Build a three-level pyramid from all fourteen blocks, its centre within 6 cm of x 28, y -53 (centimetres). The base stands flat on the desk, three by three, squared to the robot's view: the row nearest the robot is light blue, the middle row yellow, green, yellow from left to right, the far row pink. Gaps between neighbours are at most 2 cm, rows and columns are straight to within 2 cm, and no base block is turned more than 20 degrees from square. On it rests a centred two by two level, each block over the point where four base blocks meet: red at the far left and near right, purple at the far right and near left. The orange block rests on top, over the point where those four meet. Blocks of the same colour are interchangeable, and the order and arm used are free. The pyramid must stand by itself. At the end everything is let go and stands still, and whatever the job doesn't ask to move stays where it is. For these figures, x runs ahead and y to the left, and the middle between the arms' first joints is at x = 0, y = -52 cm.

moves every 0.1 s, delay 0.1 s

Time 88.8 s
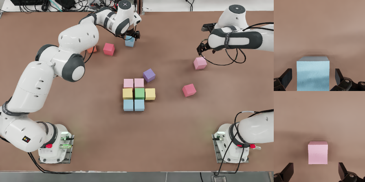C569 R610725399500600500599500515086e633594302 L486750446503599514598500480086e418653341

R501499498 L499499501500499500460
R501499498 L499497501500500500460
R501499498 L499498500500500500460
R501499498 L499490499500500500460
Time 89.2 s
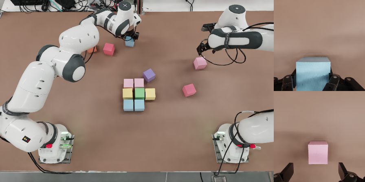C569 R610725399500600500599500515086e633594302 L486750447503599515598500480054e418654341

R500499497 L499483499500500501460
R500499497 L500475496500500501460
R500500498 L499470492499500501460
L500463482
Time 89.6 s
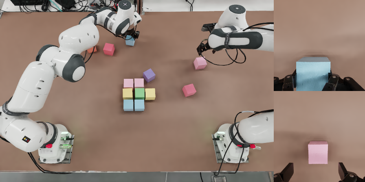C569 R610725399500600500599500515086e633594302 L488747448504599516598499480054e418652341

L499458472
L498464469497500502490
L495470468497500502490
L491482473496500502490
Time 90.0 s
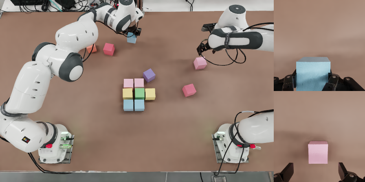C569 R610725399500600500599500515086e633593302 L491736444505598517598499480054e418645338

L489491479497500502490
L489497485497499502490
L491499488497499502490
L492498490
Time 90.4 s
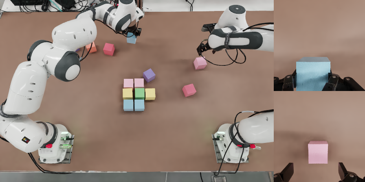C569 R611725398500600500599500515086e633593302 L490735441504599516598499480054e417641337

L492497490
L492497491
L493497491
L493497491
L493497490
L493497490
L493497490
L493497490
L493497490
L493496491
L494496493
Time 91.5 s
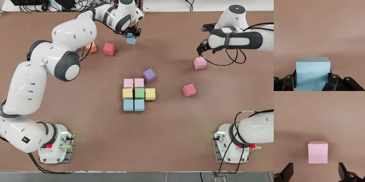C569 R611725398500600499599500515086e633593301 L489735440503599515598500481053e417640337

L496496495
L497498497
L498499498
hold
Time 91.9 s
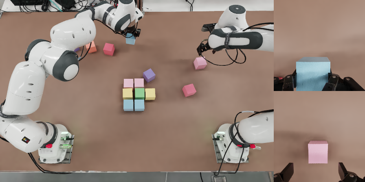C569 R611725398500600499599500515086e633593301 L488734439502599515598500481053e417638336

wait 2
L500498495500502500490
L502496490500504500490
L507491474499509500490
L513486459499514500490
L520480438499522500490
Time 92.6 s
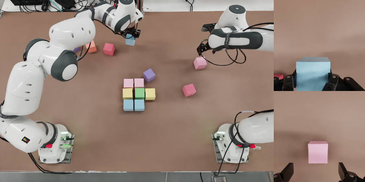C569 R611725398500600499599500515086e633593301 L489733434502599513597501477054e416634333

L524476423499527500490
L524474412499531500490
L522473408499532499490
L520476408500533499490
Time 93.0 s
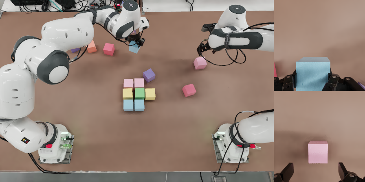C569 R611725398500600499599500515086e633593301 L498726411504599510588501452053e414621325

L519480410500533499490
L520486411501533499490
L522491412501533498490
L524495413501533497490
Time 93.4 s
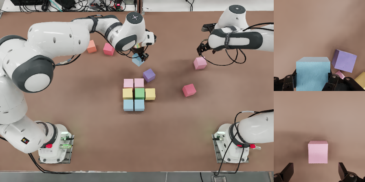C569 R611725398500600499599500515086e633593301 L504721383506600506569500427053e410610314

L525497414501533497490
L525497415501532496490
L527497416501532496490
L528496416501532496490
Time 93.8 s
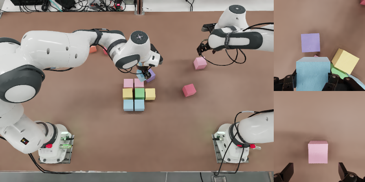C569 R611725398500600499599500515086e633593301 L511722355508600504543500409053e409604306

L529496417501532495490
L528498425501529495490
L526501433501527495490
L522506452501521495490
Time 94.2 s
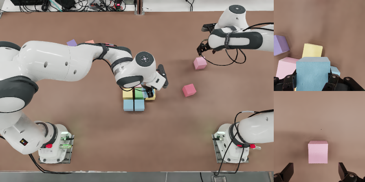C569 R611725398500600499599500515086e633593301 L517723329510599501515499401053e409602300

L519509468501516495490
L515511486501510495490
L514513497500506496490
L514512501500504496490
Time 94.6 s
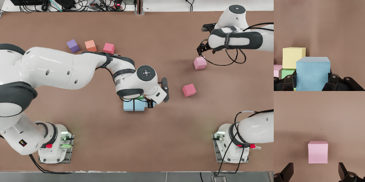C569 R611725398500600499599500515086e633593301 L518727320511599501504500400053e410602299

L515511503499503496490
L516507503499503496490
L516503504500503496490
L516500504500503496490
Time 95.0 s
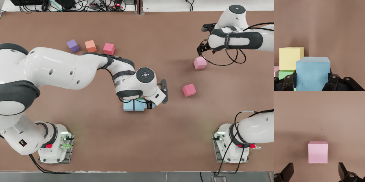C569 R611725398500600499599500515086e633593301 L518730320511599500503500400053e411602300

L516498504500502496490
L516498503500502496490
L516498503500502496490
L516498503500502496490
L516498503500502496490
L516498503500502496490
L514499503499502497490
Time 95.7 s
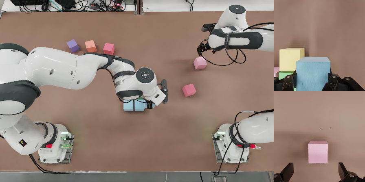C569 R611725398500600499599500515086e633593301 L519729320513599501502501400053e411603300

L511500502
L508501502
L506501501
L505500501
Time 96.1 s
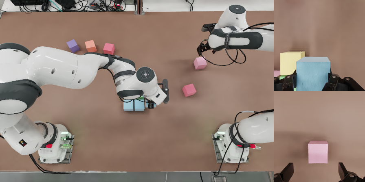C569 R611725398500600499599500515086e633593301 L521729321514599500501500400053e412603301

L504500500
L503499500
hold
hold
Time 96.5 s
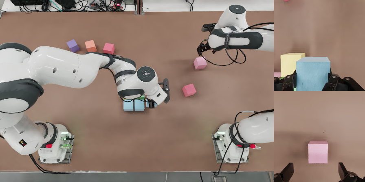C569 R611725398500600499599500515086e633593301 L522729321515599500501500400053e413604301

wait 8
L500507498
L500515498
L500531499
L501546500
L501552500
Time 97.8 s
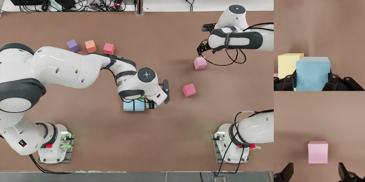C569 R611725398500600499599500515086e633593301 L522734321514599499501499400053e415606303

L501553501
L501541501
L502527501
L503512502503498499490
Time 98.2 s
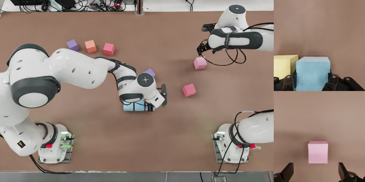C569 R611725398500600499599500515086e633593301 L521749320514599497499497400053e420611307

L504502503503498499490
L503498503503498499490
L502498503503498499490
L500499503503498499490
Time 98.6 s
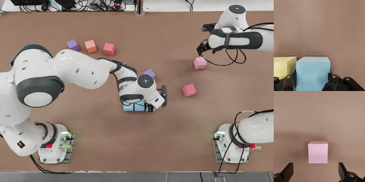C569 R611725398500600499599500515086e633593301 L522750320514599497499497400053e422613307

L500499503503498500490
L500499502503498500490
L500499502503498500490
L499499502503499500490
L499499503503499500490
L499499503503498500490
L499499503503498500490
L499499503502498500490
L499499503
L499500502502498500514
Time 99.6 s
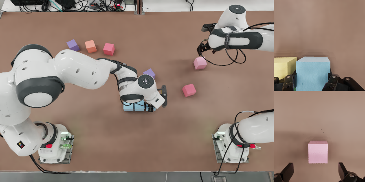C569 R611725398500600499599500515086e633593301 L522750320514599498500498400053e422613307

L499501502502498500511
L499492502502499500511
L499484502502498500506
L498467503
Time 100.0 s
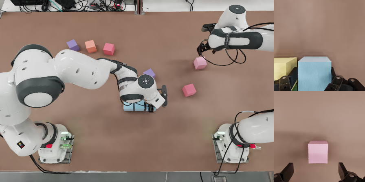C569 R611725398500600499599500515086e633593301 L523749321515599498500498400064e421612307

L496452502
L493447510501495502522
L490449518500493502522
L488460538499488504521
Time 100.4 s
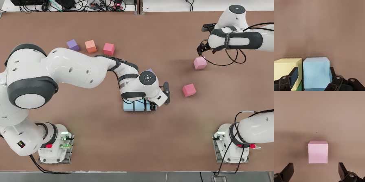C569 R610725398500600499599500515086e633593301 L525737323515599500503499400077e418609305

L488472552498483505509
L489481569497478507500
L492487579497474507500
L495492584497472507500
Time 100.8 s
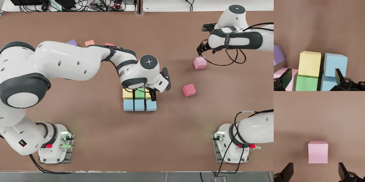C569 R610725398500600499599500515086e633593301 L521728342509600501520499402086e415608307

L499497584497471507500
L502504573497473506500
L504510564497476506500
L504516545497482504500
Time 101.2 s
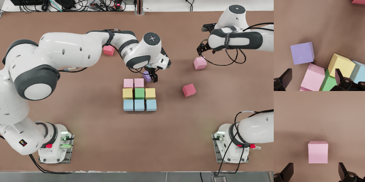C569 R610725398500600499599500515086e633593301 L519726366503600501544500410086e418614313

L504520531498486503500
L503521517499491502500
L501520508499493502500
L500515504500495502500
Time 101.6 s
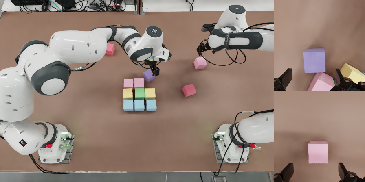C569 R610725398500600499599500515086e633593301 L520732373501600499551499414086e422621318

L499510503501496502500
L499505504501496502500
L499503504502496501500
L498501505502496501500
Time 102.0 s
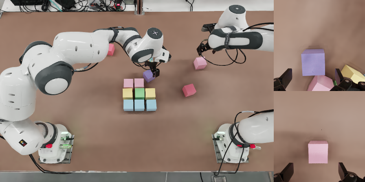C569 R610725398500600499599500515086e633593301 L521735372501600498551498414086e423622319

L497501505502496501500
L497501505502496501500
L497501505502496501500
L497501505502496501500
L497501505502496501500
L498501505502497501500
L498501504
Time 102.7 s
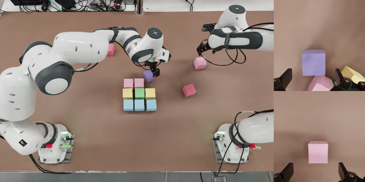C569 R610725398500600499599500515086e633593301 L520735373501600498554498416086e423622319

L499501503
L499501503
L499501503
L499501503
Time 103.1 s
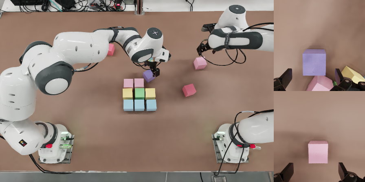C569 R610725398500600499599500515086e633593301 L520735373500600499555499416086e423622319

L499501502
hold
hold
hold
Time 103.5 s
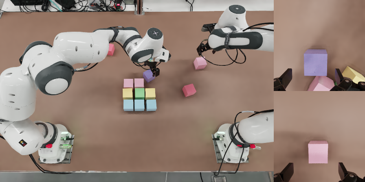C569 R610725398500600499599500515086e633593301 L520735373500600500554500416086e423623319

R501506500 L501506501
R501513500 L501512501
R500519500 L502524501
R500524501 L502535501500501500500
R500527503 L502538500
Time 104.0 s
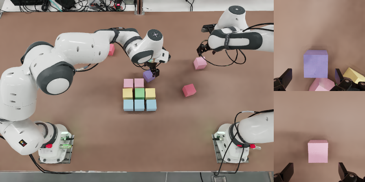C569 R611727397500600499599500515086e633594302 L520739374500600500554500416086e424625320

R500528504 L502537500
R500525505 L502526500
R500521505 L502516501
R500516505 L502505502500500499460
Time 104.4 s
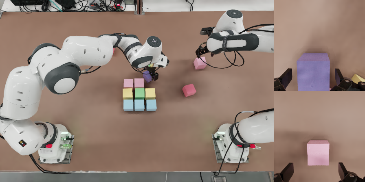C569 R610732397500600498599501515086e633595305 L520750373499600500553500415086e426629322

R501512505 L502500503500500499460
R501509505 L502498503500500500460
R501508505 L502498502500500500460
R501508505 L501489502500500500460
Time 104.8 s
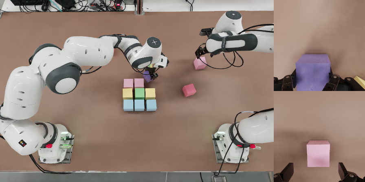C569 R610733397499600498599501515086e632595306 L520750373500600500554500416054e426629322

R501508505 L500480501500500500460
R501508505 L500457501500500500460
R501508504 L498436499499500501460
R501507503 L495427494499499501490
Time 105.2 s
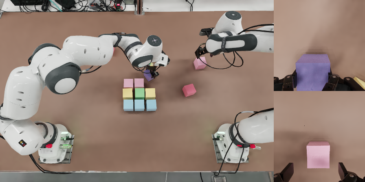C569 R610734398500600499599500515086e632596307 L521744375500600502554501416054e425627321

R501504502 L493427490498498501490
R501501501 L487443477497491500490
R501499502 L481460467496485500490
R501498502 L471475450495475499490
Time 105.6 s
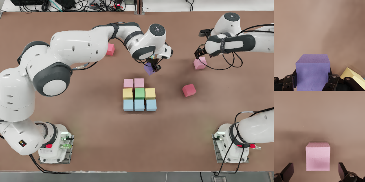C569 R610736398500600499599500515086e632596308 L521724375500600504559504419054e421618316

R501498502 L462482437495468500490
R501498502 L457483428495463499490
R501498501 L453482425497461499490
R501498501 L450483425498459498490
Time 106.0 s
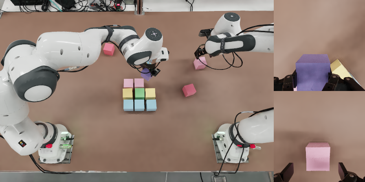C569 R610736398500600499599500515086e632596308 L514721358499600501583502445054e415608307

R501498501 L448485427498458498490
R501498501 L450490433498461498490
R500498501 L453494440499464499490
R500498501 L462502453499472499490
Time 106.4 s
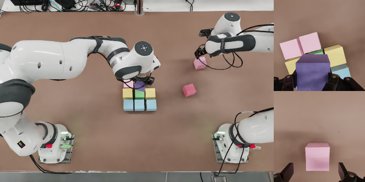C569 R611736398500600499599500515086e632596308 L502718339498600501598502482054e406599296

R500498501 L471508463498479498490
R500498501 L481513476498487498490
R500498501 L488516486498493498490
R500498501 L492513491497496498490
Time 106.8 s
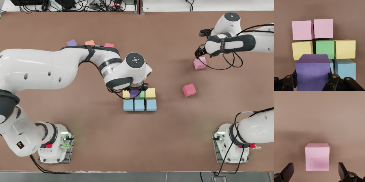C569 R611736398500600499599500515086e632596308 L496722332498600502600502499054e401595290

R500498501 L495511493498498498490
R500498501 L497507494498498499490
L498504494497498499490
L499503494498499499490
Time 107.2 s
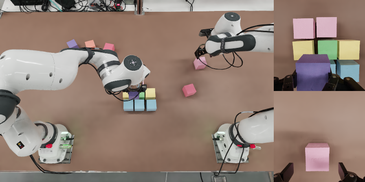C569 R611735398500600500599500515086e632596308 L495724332499600502600501500054e401595290

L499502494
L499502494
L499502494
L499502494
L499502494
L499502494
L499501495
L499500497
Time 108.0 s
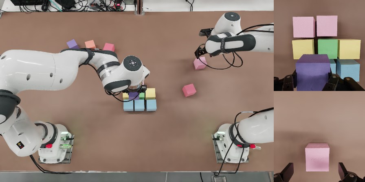C569 R611735399500600500599500515086e632596308 L495725330499600501600501501054e401595290

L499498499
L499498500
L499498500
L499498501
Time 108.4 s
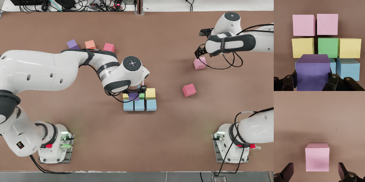C569 R611735398500600499599500515086e632596308 L495725330500600500600500502054e402596290

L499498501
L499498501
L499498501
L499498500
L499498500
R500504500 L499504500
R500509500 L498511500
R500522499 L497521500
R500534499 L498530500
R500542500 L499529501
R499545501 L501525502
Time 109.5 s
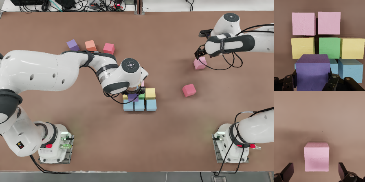C569 R611739398501600499599499516086e632597310 L494730329501600499600499502054e403596291

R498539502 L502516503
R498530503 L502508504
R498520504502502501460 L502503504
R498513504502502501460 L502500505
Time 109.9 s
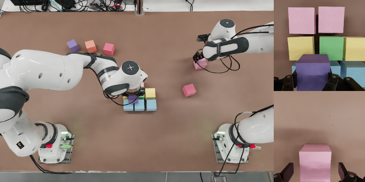C569 R611747397501600498599500516086e631600315 L494734329501600498600499502054e405597293

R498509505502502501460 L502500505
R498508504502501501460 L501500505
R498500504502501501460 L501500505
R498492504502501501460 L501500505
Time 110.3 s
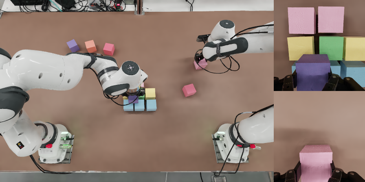C569 R611747397501600498599500516054e631600315 L494734329501600498600499502054e405597293

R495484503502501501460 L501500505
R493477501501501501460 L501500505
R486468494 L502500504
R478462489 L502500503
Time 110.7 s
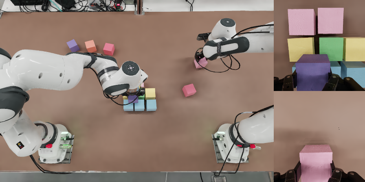C569 R611743398501600499599499516054e631599313 L494734330500600500600500500054e405597293

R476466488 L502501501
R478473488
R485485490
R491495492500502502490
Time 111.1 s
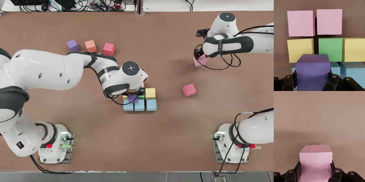C569 R605733397502600500599498517054e631596307 L494734330500600500600500500054e405598293

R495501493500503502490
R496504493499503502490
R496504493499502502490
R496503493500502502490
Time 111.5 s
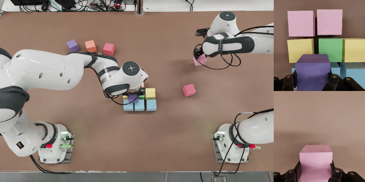C569 R605732397502600500599498516054e631595305 L494734330500600500600500500054e405598294

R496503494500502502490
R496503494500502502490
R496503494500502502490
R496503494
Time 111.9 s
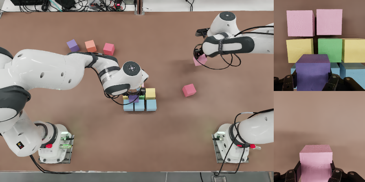C569 R605733396502600500599498516054e631595305 L495735330500600500600500501054e406598294

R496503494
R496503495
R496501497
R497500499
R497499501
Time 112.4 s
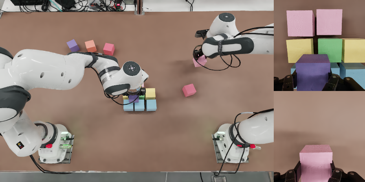C569 R605734395502600499599498515054e631595305 L494735330500600500600500501054e406598294

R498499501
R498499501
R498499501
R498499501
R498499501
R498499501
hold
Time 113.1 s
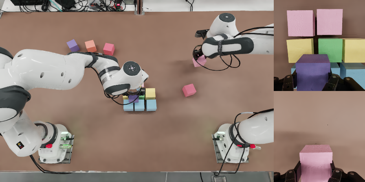C569 R604734395501600500599499514054e631595305 L494735330500600500600500501054e406598294

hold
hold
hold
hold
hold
